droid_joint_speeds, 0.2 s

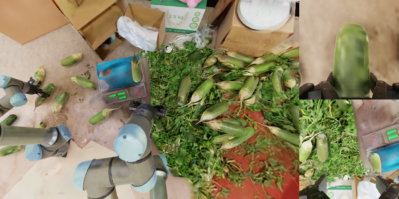R joints -72 -53 -112 -78 80 18, 368 -366 429, 48 -1 -88, 2 100 0, 87. L joints -43 -96 -133 -41 90 -106, 372 508 37, 0 0 -100, -43 -90 0, 62. Camera 278 -426 1029, 17 11 -98, 16 -98 -8

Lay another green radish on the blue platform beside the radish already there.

[0.00, 0.00, 0.00, 0.00, 0.00, 0.00, 0.00, -0.02, 0.33, 0.17, -0.50, 0.00, 0.00, 0.54]
